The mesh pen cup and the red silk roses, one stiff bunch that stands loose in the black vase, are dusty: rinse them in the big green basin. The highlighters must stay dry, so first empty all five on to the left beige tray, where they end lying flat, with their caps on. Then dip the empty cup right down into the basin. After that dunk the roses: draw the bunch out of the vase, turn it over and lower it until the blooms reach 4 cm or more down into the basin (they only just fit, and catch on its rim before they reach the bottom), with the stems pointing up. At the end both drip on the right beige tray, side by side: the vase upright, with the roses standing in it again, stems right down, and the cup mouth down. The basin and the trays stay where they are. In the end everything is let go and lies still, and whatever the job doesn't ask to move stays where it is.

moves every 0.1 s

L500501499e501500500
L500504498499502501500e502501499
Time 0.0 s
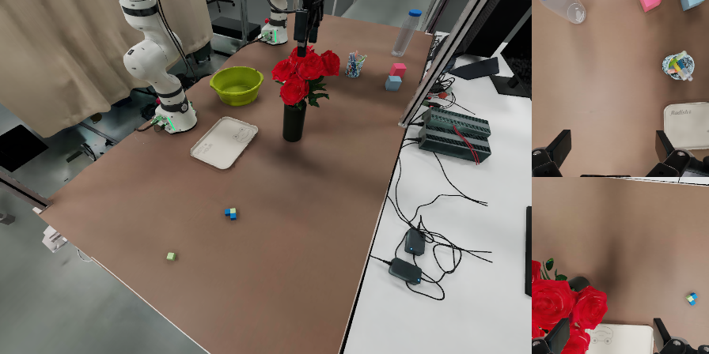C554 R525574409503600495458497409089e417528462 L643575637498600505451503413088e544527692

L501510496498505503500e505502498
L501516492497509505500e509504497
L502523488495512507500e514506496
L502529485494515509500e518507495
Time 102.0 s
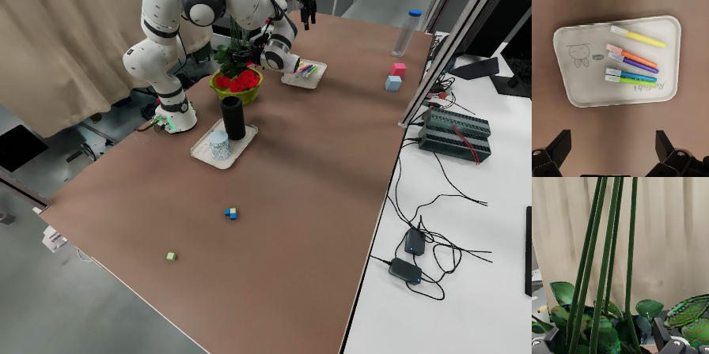C554 R454634550414503551552506585089e448549461 L557628589523597488549499587088e519522707

hold
hold
hold
hold
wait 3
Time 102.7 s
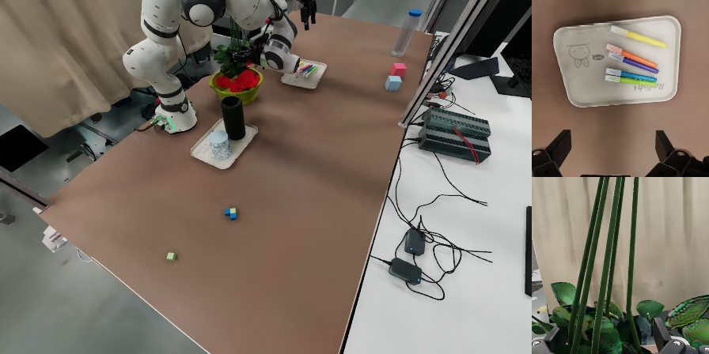C554 R454634550414503552552506585089e448549460 L557628589523597488549499587088e519522707

R500501499500500500460
R500501499500500500460
R500501499500500500460
R500501499500500500460
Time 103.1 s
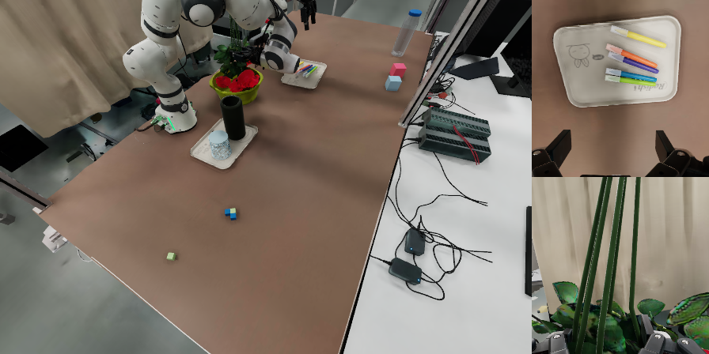C554 R454634550414503552552506585066e448549460 L557628589523597488549499587088e519522707

R501500500500500500460
R500500500500500500460
R500500500500500500460
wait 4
R500477500
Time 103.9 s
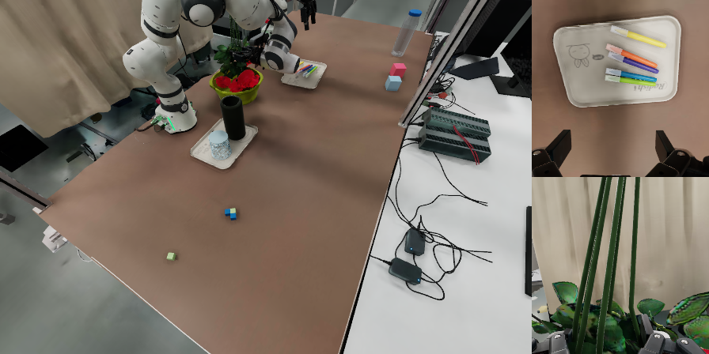C554 R454634550414503552552506585065e448549460 L557628589523597488549499587088e519522707

R500453500
R500430500
R500414499
R499409498497500500490
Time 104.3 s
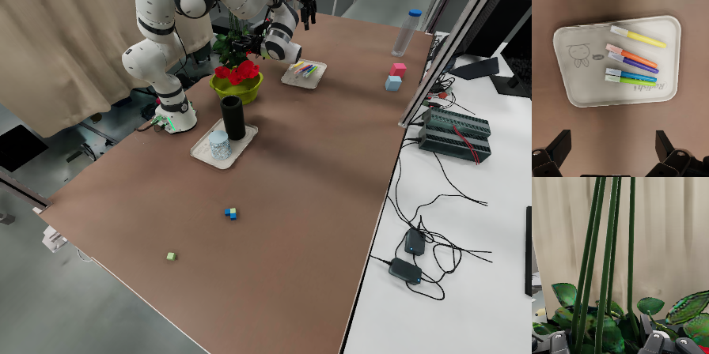C554 R455621550414501552552503586065e443544460 L557628589523597488549499587088e519522707

R497409498496500500490
R497410499496500500490
R498411499496500501490
R498434499496500501490
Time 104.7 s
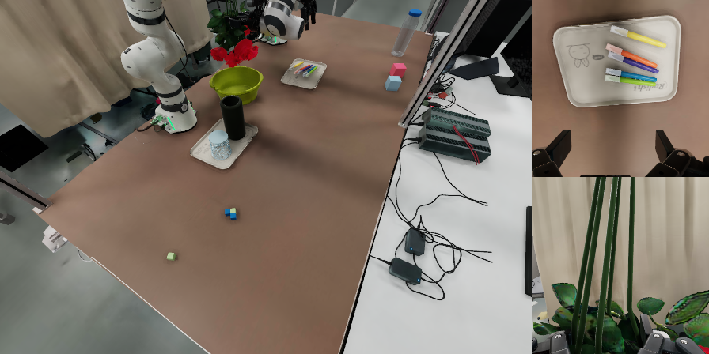C554 R455595550414503551551504586065e428533466 L557628589523597488549499587088e519522707

R499457499497501501490
R499476499
R500483499499500503490
R500484499500500504490
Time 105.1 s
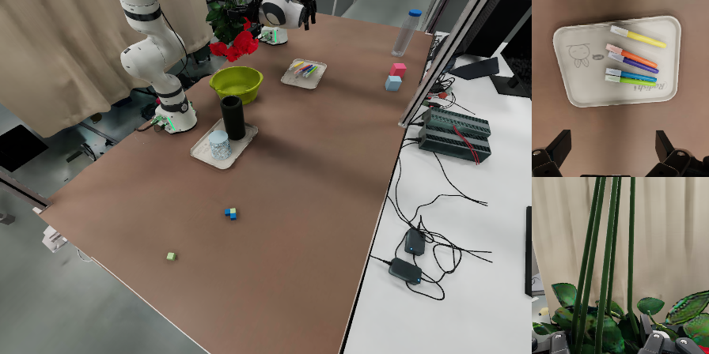C554 R454590550414507551552505586065e423530470 L557628589523597488549499587088e519522707

R500484499500500505490
R501487499501500504490
R501491500
R502495500
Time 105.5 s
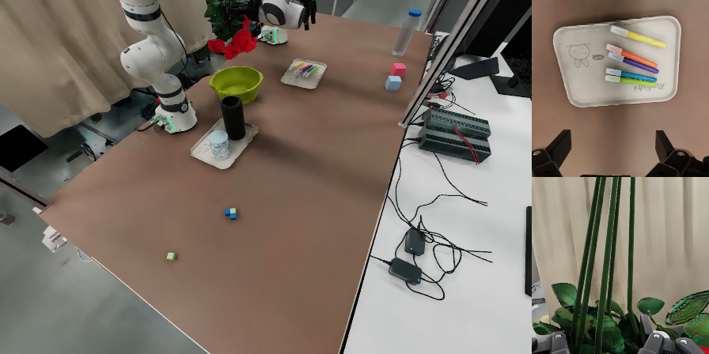C554 R454587550414502552552506585065e423530469 L557628589523597488549499587088e519522707

R502497500
R501498500
hold
hold
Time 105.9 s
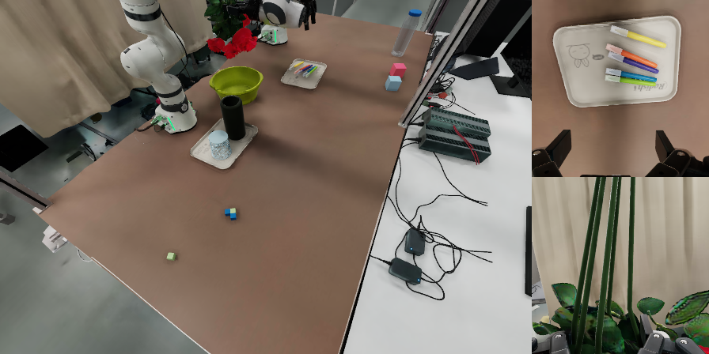C554 R455586550414502551551506586065e423530469 L557628589523597488549499587088e519522707

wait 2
R501501500499500500490e499499501
R502502499498501501490e499499501
R503502496495502502490e498499500
R505502493493503504490e497499500
R507503490490505505490e496498499
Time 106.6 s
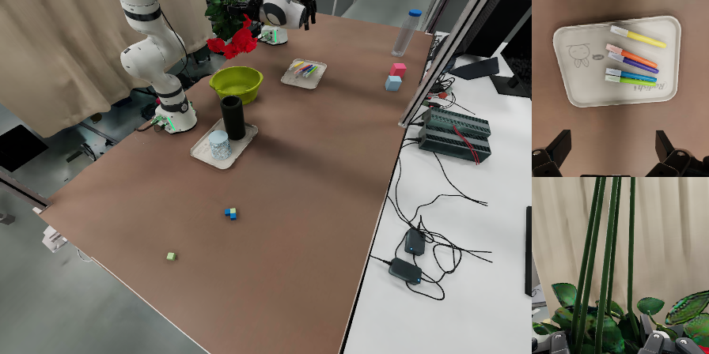C554 R455587549415502552552510585064e423530469 L557628589523597488549499587088e519522707

R509504486487506507490e494498499
R511504483485507509490e493497499
R511505479483508511490e491496499
R512506477481510513490e490496499
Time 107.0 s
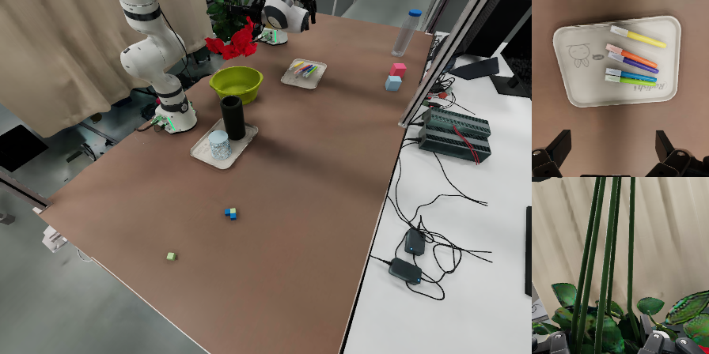C554 R460587544418502558556528578064e423530468 L557628589523597488549499587088e519522707

R512507475479511515490e488495499
R511507472477512517490e487494499
R511507470476513519490e485494500
R510507469475514521490e484494501
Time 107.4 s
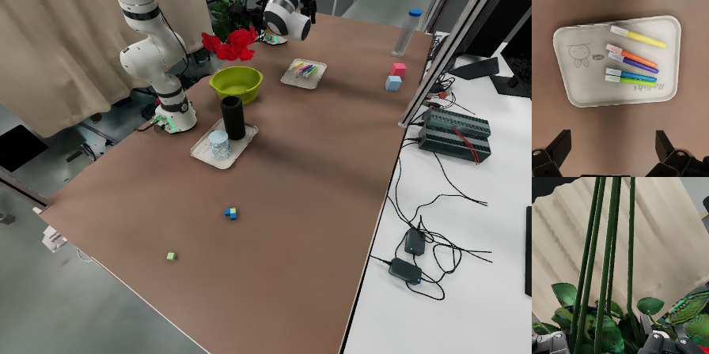C554 R465588537424503565557550565064e421529466 L557628589523597488549499587088e519522707

R510507467474514523490e484493501
R509506466474515525490e483493502
R509505465474516527490e482493502
R508505464474517528490e482493502
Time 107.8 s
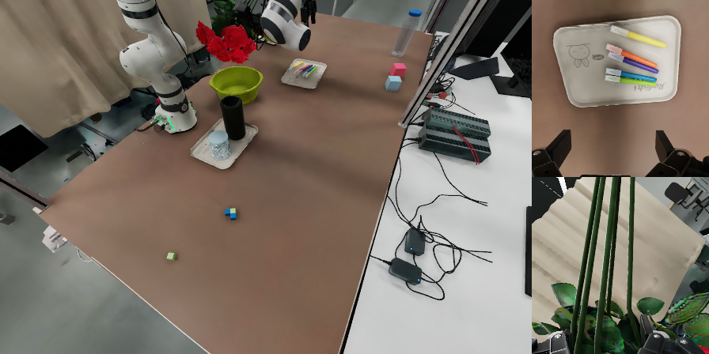C554 R471590524434503575547580537064e418528465 L557628589523597488549499587088e519522707

R507504462475518530490e481493503
R505503461476518532490e481493503
R504503461477519533490e481493504
R502502461478519535490e480493504
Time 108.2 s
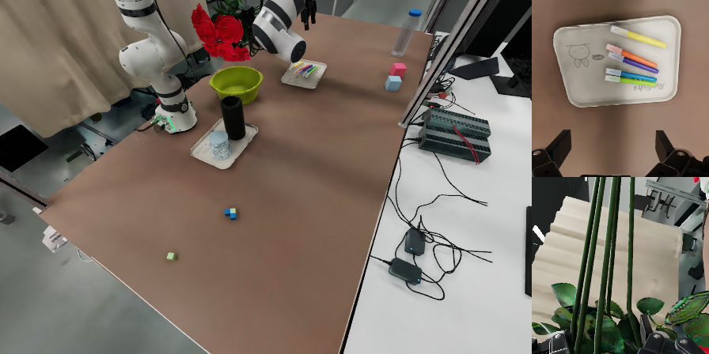C554 R474590511447504585523597510064e414527464 L557628589523597488549499587088e519522707

R501502461479519536490e480493505
R499501460480519537490e480494506
R498500460482519538490e481494507
R497500461484520538490e481494507
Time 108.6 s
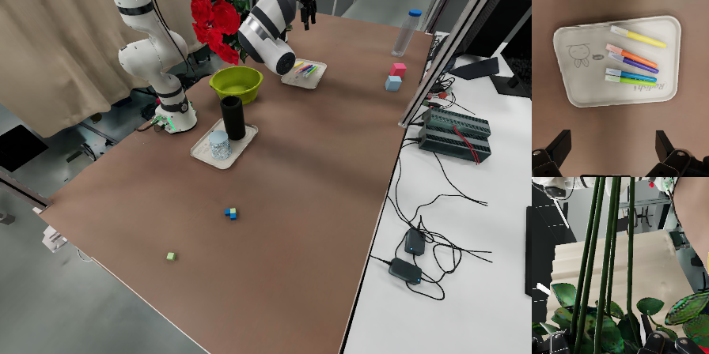C554 R476589498461505592487599490065e410526463 L557628589523597488549499587088e519522707

R495499462486520538490e481494508
R493499464488520538490e481494509
R492498465490519538490e481495509
R491498467492519538490e481495509
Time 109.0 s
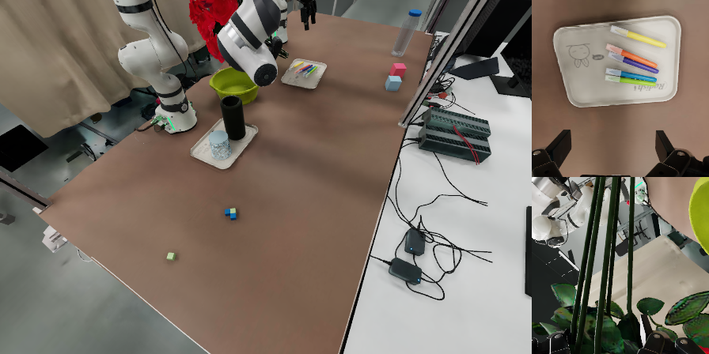C554 R475588485478505597450585484065e406524464 L557628589523597488549499587088e519522707

R490498468493519538490e482495509
R489497470495518537490e482496510
R488497472497517536490e483496510
R488497474499517534490e484496511
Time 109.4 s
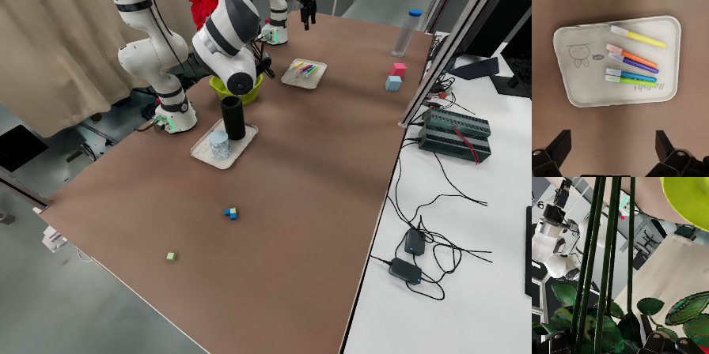C554 R473586473493505600422562491065e401524465 L557628589523597488549499587088e519522707

R487498476500516533490e485497511
R487498477501516532490e486497511
R487498479502515530490e487497511
R487498481503514528490e487498510
